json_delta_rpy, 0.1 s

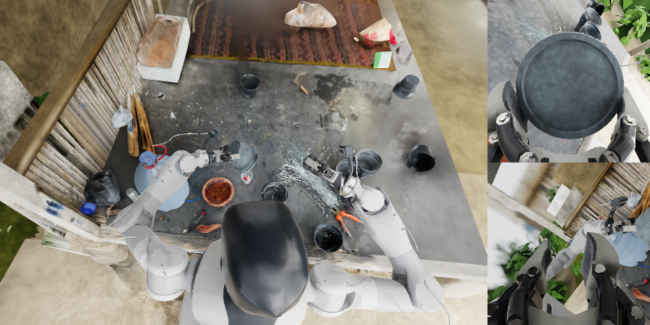R 399 -174 642, 42 89 19, 54 -8 -84, 35. L 553 102 387, 45 -83 -32, -58 -54 61, 107. Camera -42 29 1415, 47 2 -88, 9 -100 2

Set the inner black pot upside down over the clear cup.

{"left": {"position": {"x": 3.6, "y": -2.5, "z": -14.5}, "rotation": {"roll": 4.2, "pitch": -0.2, "yaw": -0.2}, "grip": 0.71}}
